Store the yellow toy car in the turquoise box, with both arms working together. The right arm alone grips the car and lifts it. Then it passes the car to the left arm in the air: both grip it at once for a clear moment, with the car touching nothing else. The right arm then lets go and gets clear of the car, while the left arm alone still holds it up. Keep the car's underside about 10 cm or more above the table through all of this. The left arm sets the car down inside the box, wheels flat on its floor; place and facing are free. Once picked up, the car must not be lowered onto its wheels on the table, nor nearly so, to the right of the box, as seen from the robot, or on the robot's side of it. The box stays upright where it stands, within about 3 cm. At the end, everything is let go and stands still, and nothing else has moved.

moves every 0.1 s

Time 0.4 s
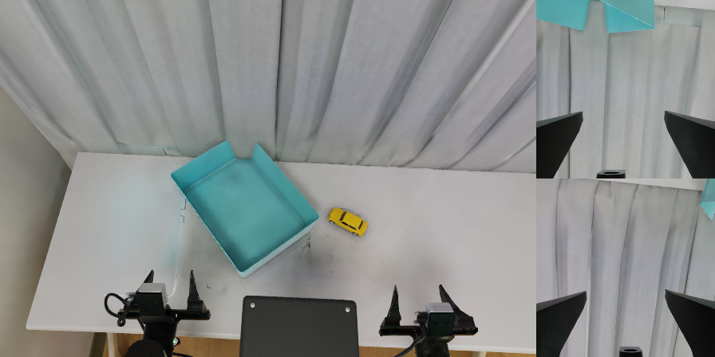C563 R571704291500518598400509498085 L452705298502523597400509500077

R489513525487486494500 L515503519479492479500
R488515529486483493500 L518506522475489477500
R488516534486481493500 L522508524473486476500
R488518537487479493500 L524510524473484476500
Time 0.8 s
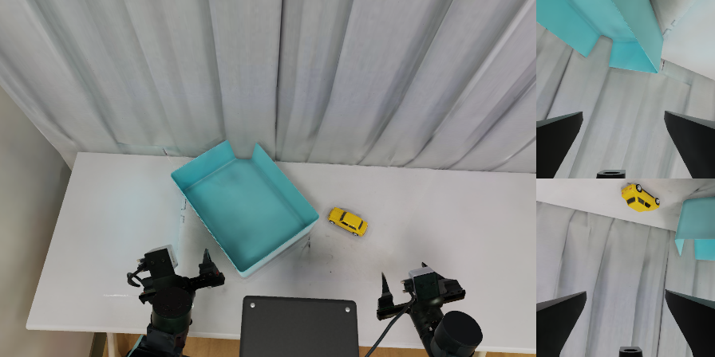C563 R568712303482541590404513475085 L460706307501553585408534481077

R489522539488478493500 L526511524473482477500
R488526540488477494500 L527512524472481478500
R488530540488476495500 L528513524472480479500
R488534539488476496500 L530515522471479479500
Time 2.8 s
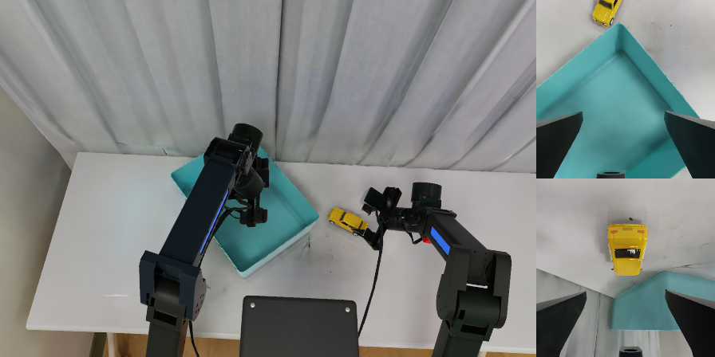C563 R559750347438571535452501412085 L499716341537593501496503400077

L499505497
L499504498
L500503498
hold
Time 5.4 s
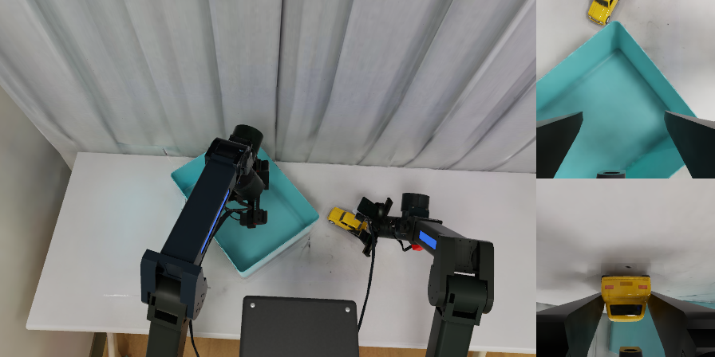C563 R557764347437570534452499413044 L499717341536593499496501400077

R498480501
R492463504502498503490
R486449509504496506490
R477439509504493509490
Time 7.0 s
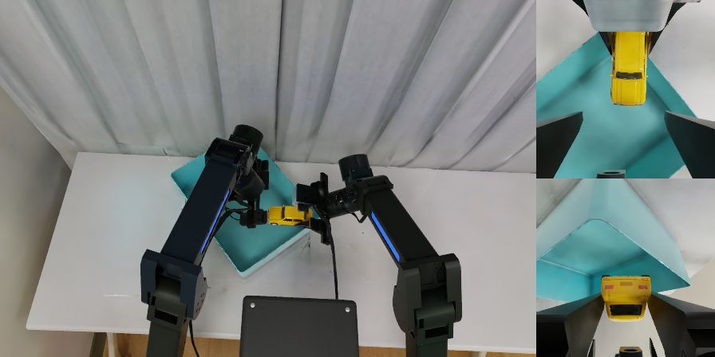C563 R516730338429571502495499400044 L499717341536593499496501400077

R499496502
R499496502
R499496502
R499497502
R499497501
R499497501
R499498500
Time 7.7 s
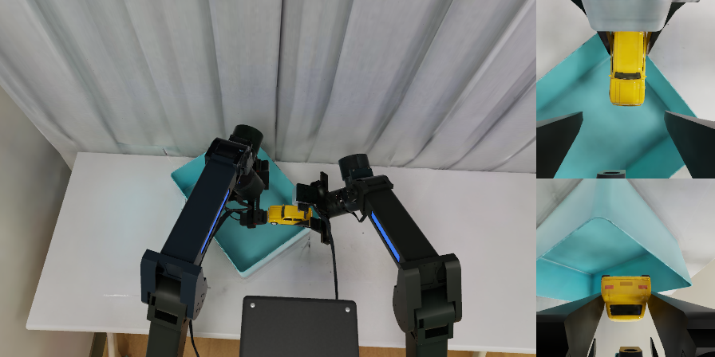C563 R515730339429570503496500400044 L499717341536593499496501400077

R499498500
R500498500
R499498500
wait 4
L506504500
L512508499499501500500
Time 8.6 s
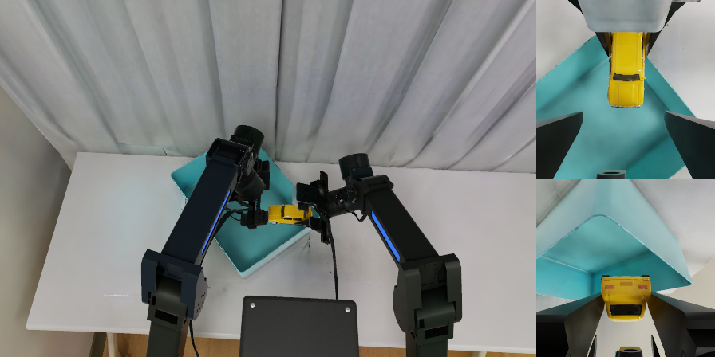C563 R515729339429570503496500400044 L499717340536593499496500400077

L518516498
L520522498499502499500
L517523500
L514523501
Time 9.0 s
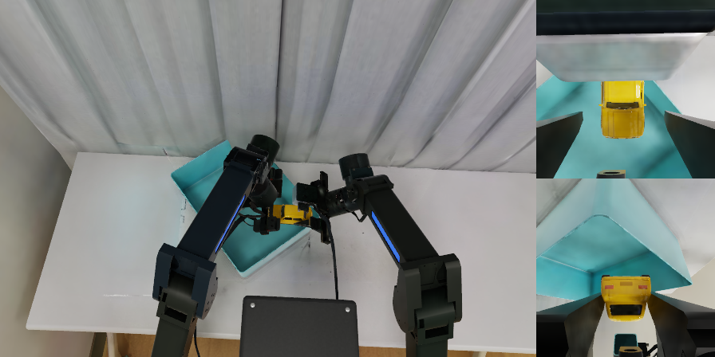C563 R515729339429570503496500400044 L507726339536593497494499400077

L509516501
L506511501
L503506501500499500460
L501503501500499500460
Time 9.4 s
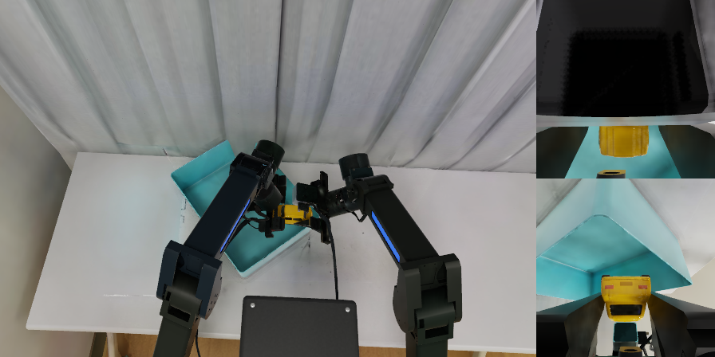C563 R515729339429570503496500400044 L509730339536593497494499400062

L500502500500500500460
L500501500500500500460
L500501500499500500460
L500501500499500500460
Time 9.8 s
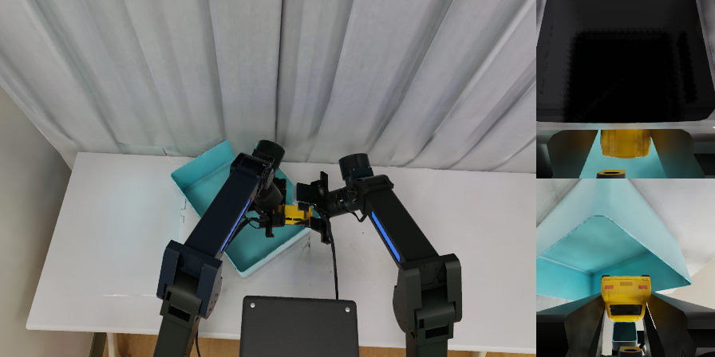C563 R515729339429570503496500400044 L509730340537593498494500400044

hold
hold
hold
hold
R501499500500499500533
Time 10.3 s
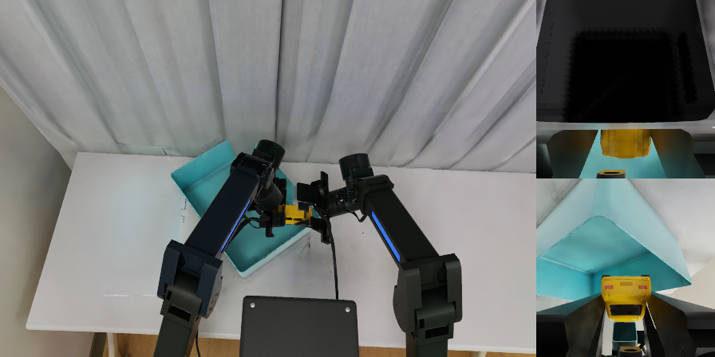C563 R515729339429570503495500400044 L509730340537593497494500400044

R501499500500499500533
R509493499500500500527
R520490497499500498508 L500497501
R538482496 L500497501
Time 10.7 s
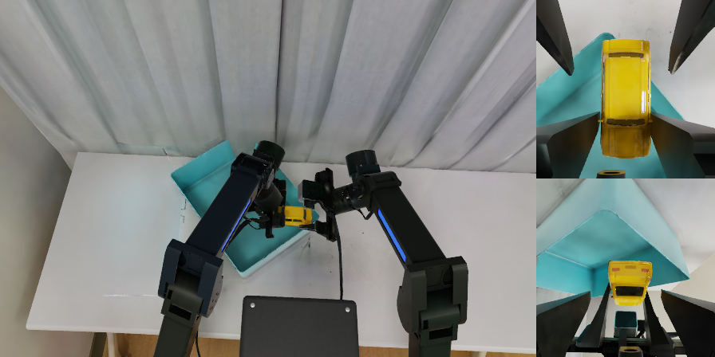C563 R518726339428569504496501400076 L509731339536593496494498400044

R549478493 L500497501
R562481489 L500497501
R568484485 L500498501
R563489483
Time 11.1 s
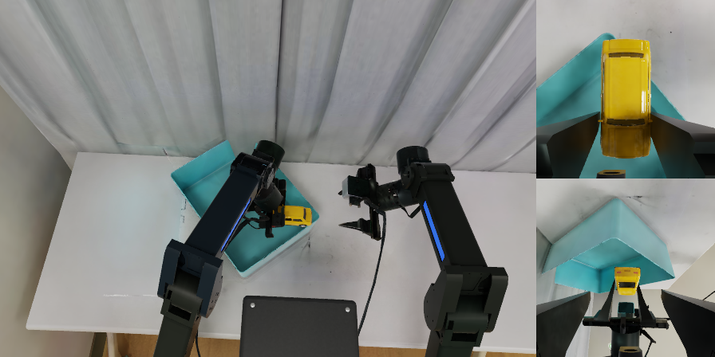C563 R543716337428569506494502400076 L509731339536593497494498400044

R554491483
R537495486498498499500
R526500488497498499500
R513504491496498498500
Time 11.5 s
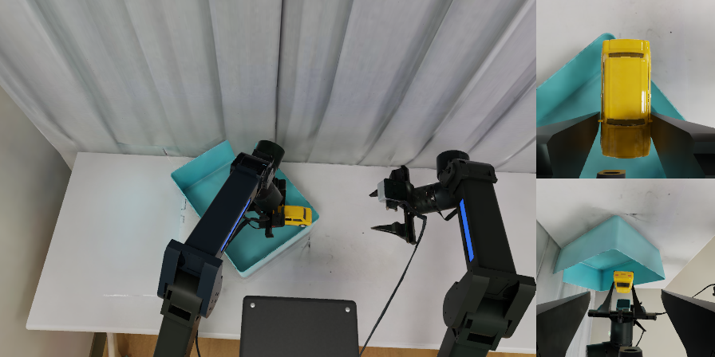C563 R557712334428569506495504400076 L509731339536593497494499400044

R506506493496499498500
R502506494497499498500 L494505505
R502506495497499498500 L488511511500500499490
R502506495497499498500 L481528518501501499490
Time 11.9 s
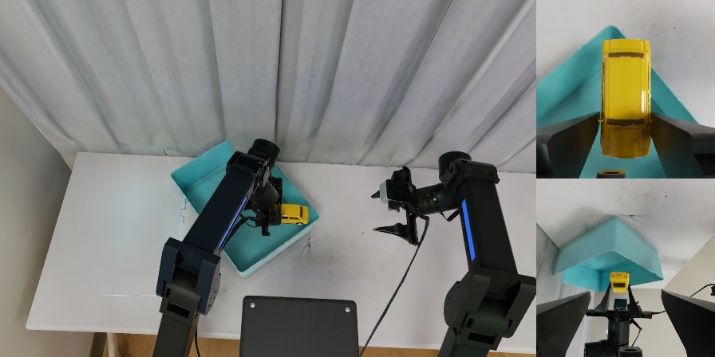C563 R558712334428569506495503400076 L506733342537593497495499400044

R502505495497499498500 L478542520501503499490
R501504496 L481551517501505500490
R501504498 L486554511500507500490
R500502499 L491548507501507500490
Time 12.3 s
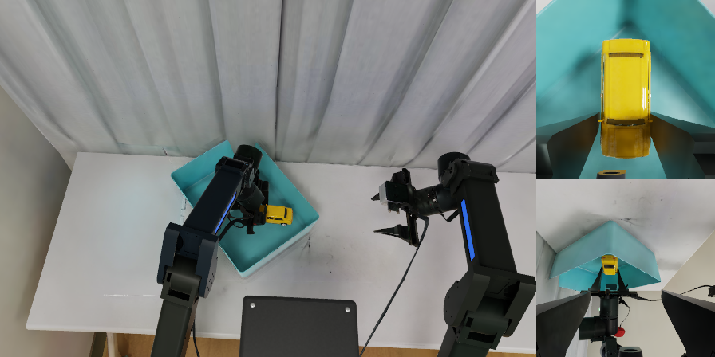C563 R558713333429570504496501400076 L499749348536593496491500400044

L493542505501505500490
L496532505502504500490
L497527503
L499519501
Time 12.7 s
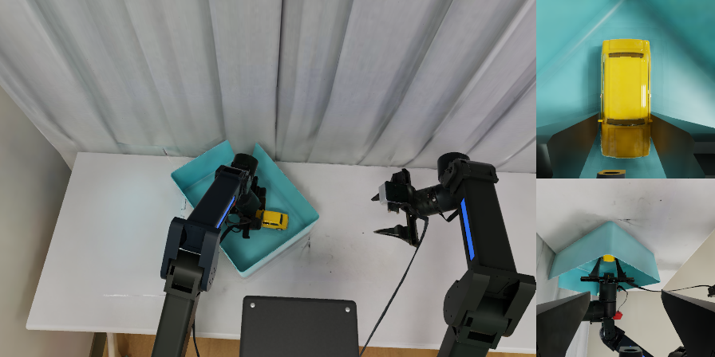C563 R558714333429570503496501400076 L496763349536593496486501401044

L499514500
L500509499
L500506499
L500504499499501501529
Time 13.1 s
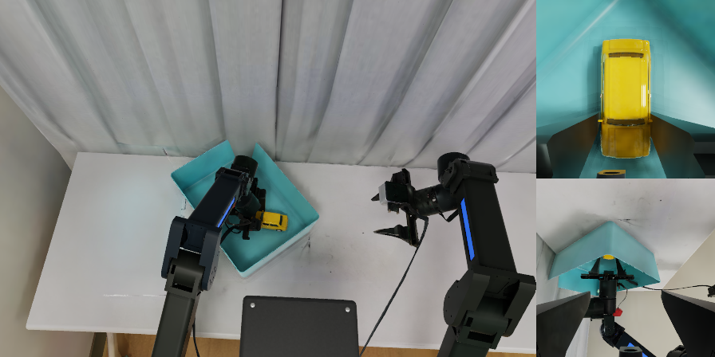C563 R558714333429570503496501400076 L496764349536593496486502401046

L500503499499501501529
L499503498499500501524
L499505497499500501506
L499505497
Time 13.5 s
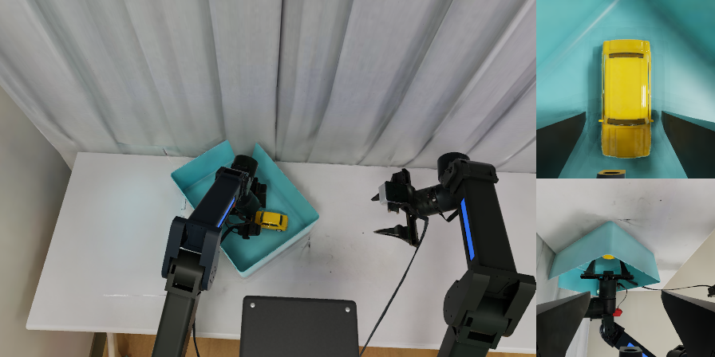C563 R558714333429570503496501400076 L496764350536593496486501401071

L499504498
L499504498
L500503498
L500502499
L500502499
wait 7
L499489499
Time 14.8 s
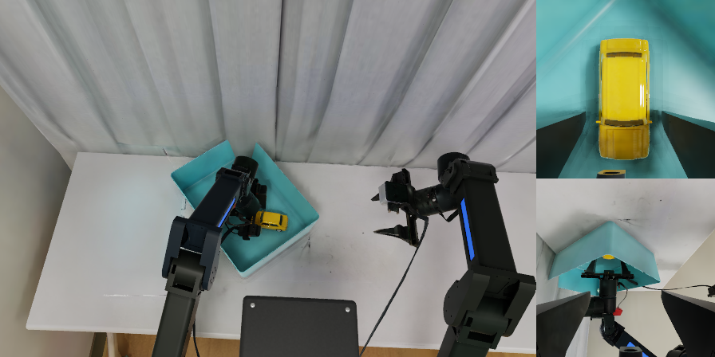C563 R558714333429570503496501400076 L496765349536593496486501401071

L498479497
L494461490499500500500
L490449486
L486440479
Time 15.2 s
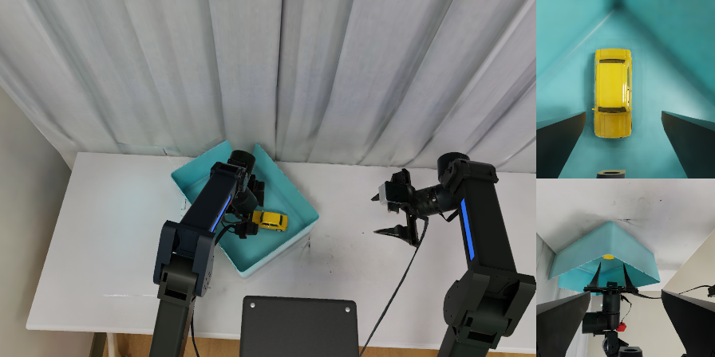C563 R558714333429570503496501400076 L494751345536593495486500401071

L484437475
L485443475
L486452478
L489467482
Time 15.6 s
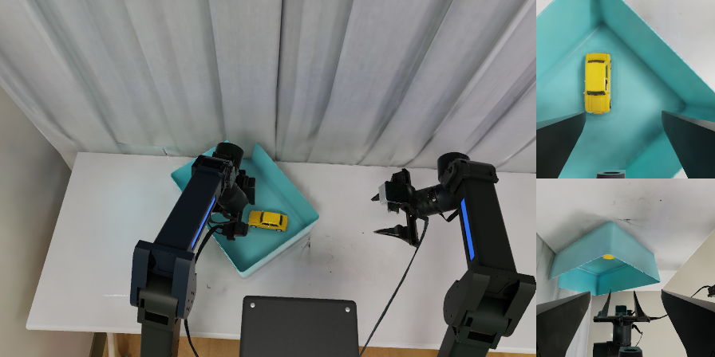C563 R558714333429570503496501400076 L489731337536593496486501401071

L492475487
L496486493
L498493496
L499496499
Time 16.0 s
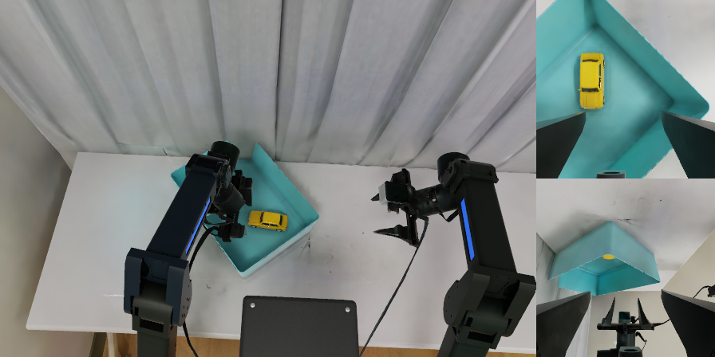C563 R558714333429570503496501400076 L488727335535593495486500401071

L499496499
L499496500
L499496500
L500496500
L500497500
hold
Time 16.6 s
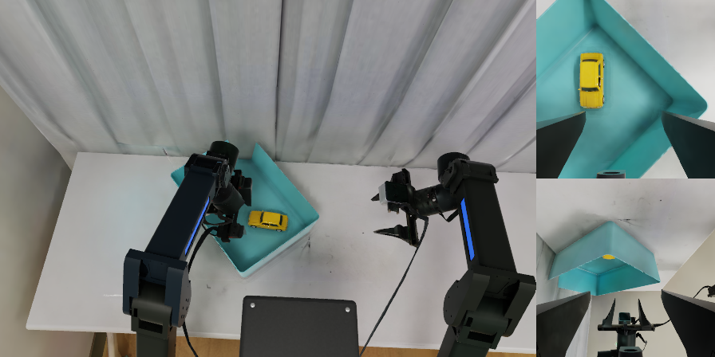C563 R558714333429570503496501400076 L487726334535593495486500401071

hold
hold
hold
hold
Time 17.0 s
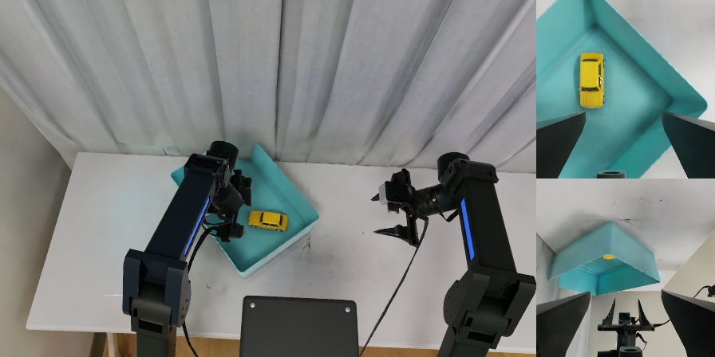C563 R558714333429570503496501400076 L487726334535593495486500401071

hold
hold
hold
hold
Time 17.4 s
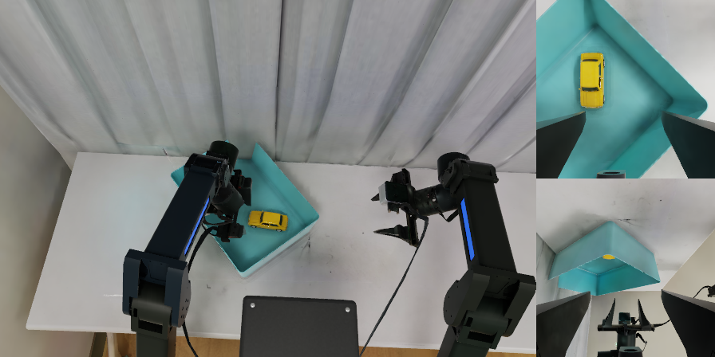C563 R558714333429570503496501400076 L487726334536593495486500401071

hold
hold
hold
hold
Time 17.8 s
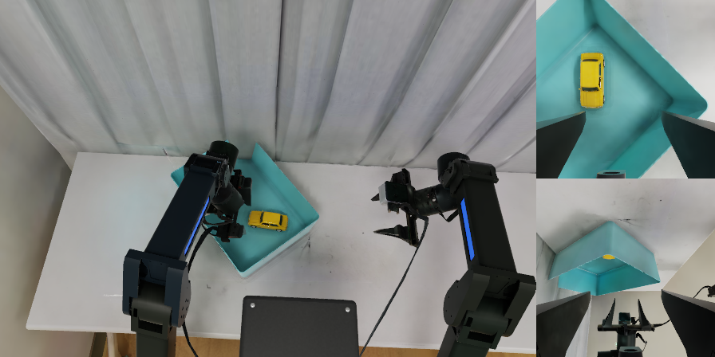C563 R558714333429570503496501400076 L487726335536593495486500401071

done
